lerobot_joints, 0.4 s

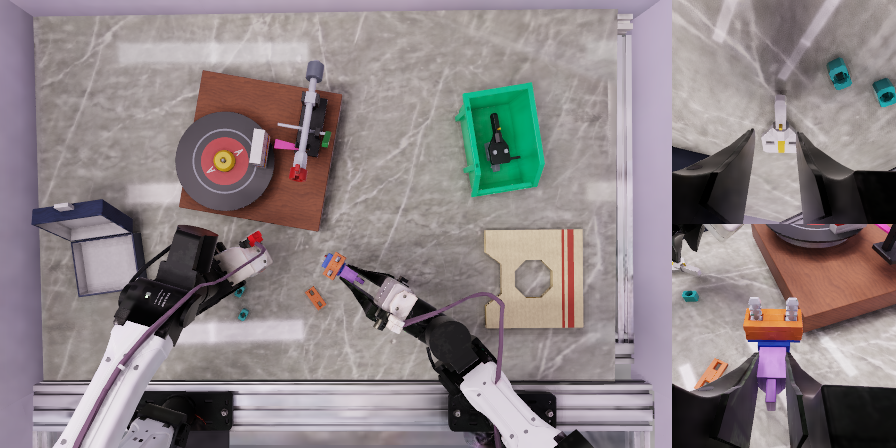R joints 38 96 20 68 -21 -1, 270 -17 98, 51 85 -12, 86 -52 -2, 20. L joints -17 93 58 -51 3 42, 254 244 50, 7 -7 -100, -86 -52 -2, 34. Camera 359 1 856, 0 1 -100, 0 -100 -1
{"right_j1.pos": 37.7, "right_j2.pos": 95.8, "right_j3.pos": 19.9, "right_j4.pos": 68.1, "right_j5.pos": -20.6, "right_j6.pos": -1.4, "right_grip.pos": 23, "left_j1.pos": -16.7, "left_j2.pos": 92.5, "left_j3.pos": 58.0, "left_j4.pos": -51.4, "left_j5.pos": 2.8, "left_j6.pos": 42.1, "left_grip.pos": 39}

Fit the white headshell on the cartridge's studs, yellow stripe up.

{"right_j1.pos": 37.7, "right_j2.pos": 95.8, "right_j3.pos": 19.9, "right_j4.pos": 68.1, "right_j5.pos": -20.6, "right_j6.pos": -1.4, "right_grip.pos": 0, "left_j1.pos": -16.0, "left_j2.pos": 93.2, "left_j3.pos": 57.9, "left_j4.pos": -52.5, "left_j5.pos": 3.3, "left_j6.pos": 42.8, "left_grip.pos": 40}
